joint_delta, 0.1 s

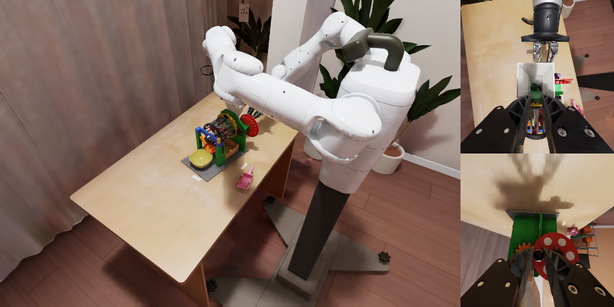R joints 11 -45 -64 -79 -95 32 -41, 445 -131 129, 15 85 -50, -99 17 0, 16. L joints -15 -80 19 -61 -44 34 -71, 490 -50 259, -5 -26 -96, -99 16 0, 18. Camera -54 745 856, 41 -59 -69, -82 -57 0

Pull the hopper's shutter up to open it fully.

R500500500500500500500484 L492499498503499502492482
